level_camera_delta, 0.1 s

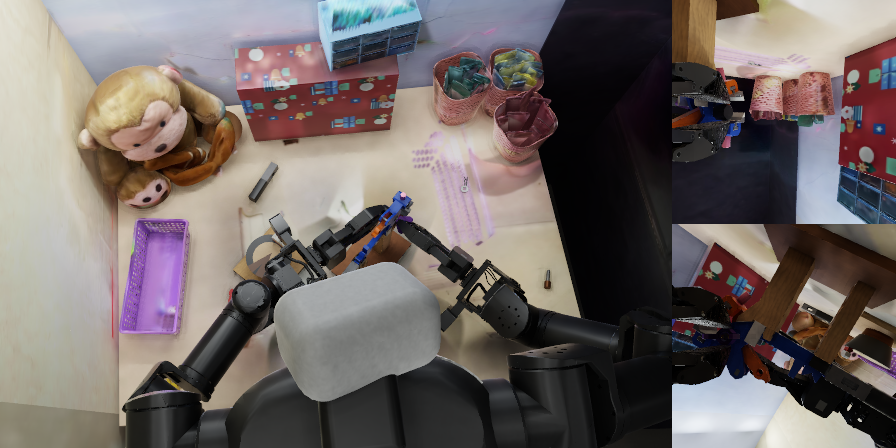R 124 1122 425, -76 -3 65, -30 -87 -40, 20. L 73 1121 452, 78 2 63, 1 -100 2, 20. Camera 1266, -2 93 35, 100 2 0

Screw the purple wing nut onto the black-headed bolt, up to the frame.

R499499501500500500480 L500500500500500500480
